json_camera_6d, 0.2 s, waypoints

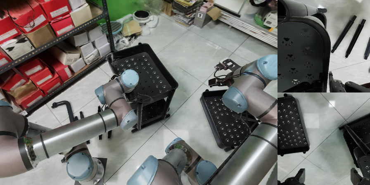R 399 -36 758, 1 12 99, -100 -4 2, 88. L -94 -3 946, -19 18 96, -90 37 -25, 11. Camera 1209, 0 -55 -83
{"right": {"position": [0.399, -0.036, 0.758], "rotation": [-0.038, 0.992, -0.124, -0.999, -0.037, 0.017], "gripper": 0.088}, "left": {"position": [-0.094, -0.003, 0.946], "rotation": [0.398, 0.912, -0.096, -0.898, 0.365, -0.246], "gripper": 0.011}}

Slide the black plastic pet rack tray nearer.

{"right": {"position": [0.399, -0.036, 0.758], "rotation": [-0.038, 0.992, -0.123, -0.999, -0.037, 0.017], "gripper": 0.088}, "left": {"position": [-0.107, -0.055, 0.981], "rotation": [0.393, 0.914, -0.098, -0.900, 0.361, -0.243], "gripper": 0.000}}
